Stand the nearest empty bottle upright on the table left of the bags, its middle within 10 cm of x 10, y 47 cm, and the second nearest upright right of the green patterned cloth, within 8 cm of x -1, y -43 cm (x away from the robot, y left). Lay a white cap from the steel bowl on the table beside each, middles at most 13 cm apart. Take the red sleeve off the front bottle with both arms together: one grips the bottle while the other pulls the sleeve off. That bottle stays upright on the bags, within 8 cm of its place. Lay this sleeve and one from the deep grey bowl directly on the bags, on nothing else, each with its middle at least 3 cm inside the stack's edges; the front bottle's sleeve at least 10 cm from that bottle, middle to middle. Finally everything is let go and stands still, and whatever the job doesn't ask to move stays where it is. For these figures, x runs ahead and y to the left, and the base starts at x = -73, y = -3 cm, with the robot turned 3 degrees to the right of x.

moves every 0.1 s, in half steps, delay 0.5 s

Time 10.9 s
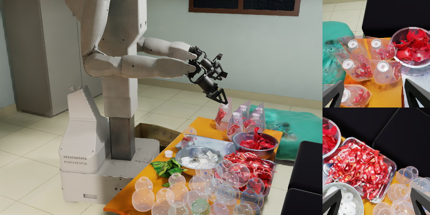C519 R572630635569573494515477404089e426585641 L593632757576558471456512411075e445584793 E500558

R481530533488476512500e512492472 L460550500495528497493
R486522529491480509500e511496480 L468542501498522498500
R485526533492480511500 L467546507498522500493
R479534548490474514500 L462550500495530497493
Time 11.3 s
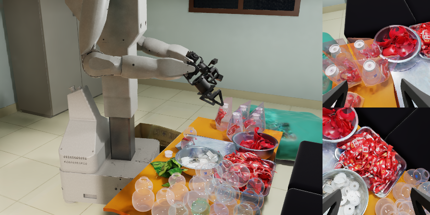C519 R567636646562578501533475409089e426583633 L585642757570557457441511420068e444582801 E500558

R486524539492480511500 L468542505498524498500
R490522526491482510500 L471544509498522498493
R485528533488476512500 L465546498495530497493
R488522528491480510500 L474540500498522498500
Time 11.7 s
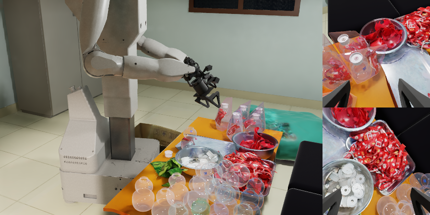C519 R563641652556583504547472416089e428582628 L577650757562554443429509431059e445580806 E500558

R489522530491480510500e522500498 L474542504498520498493
R489526534490478512500e527500502 L466548493493528495493
R486528539494480511500 L471548497496524499500
R487522545495480509500 L475548494498520498494
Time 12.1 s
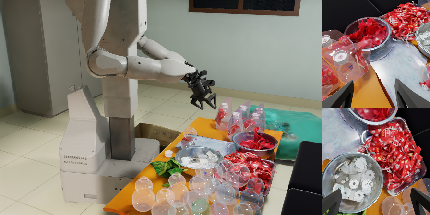C519 R559648662547588509564473428089e431581625 L569659756550550430416508446050e448579809 E500558

R488522538491478510500 L469550485495524497493
R493522534489480510500 L471554484497526496500
R496520535491480510500e531504513 L470556479496524499494
R493522534491480510500e528504520 L471556474495522497494
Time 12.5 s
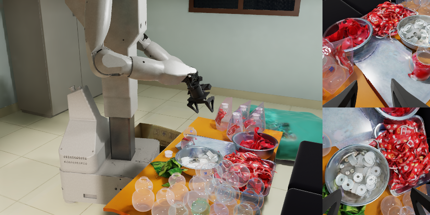C519 R554655670537592510576476440089e437580622 L562669755538548421408508461043e454579808 E500558

R488524540494480511500 L473558472495522497500
R489516534497484507500 L484538478496514499500
R497512529495486505500 L490536475498514498500
R495518529493482507500e523522515 L483544470495518497500
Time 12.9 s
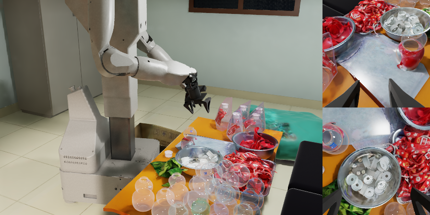C519 R551659677529595509586479454089e443579623 L555679754525545414403509477035e463580803 E500558

R492524538493478509500e530540511 L475560472498520498500
R497522533497486505500 L490542473496512499500
R491528534495486507500 L481550473496514499492
R489530534493482509500 L469560473502516500492
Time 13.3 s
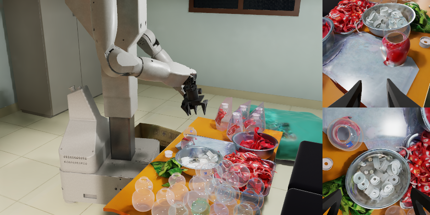C519 R547664685521597509592483464089e447581625 L549689749515541410401511489032e473582794 E500558

R498522523495488505500e515560506 L477550485498512498500
R507520521496488503500e512564512 L484552486493512497500
R505520519498492502500 L487544492496508499500e492558526
R481534531497486509500 L480552491498512498500
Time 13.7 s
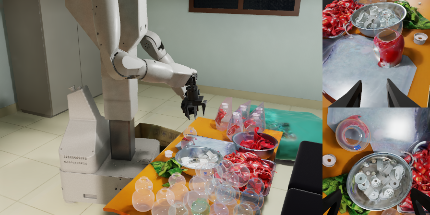C519 R544667690514599507597488477089e452586626 L546696744504540409401511500029e479587789 E500558

R491528530495486505500 L488550490497512496500
R494528525495486505500e512566514 L482552487498514498500
R505520517496490503500e505568519 L482546487496512499500
R506518521498492502500 L486538488496508499500
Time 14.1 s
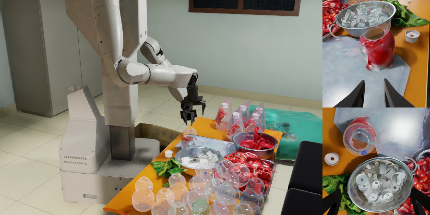C519 R544670695508600504599492487089e456594626 L540705739496539408401512509025e477596791 E500558

R491520520498494502500 L489530496
R496516515500494502500e493534517 L490526500500504500495
R499510508498496502500e488528524 L491520497500506500495
R496512515500496502500 L493520495
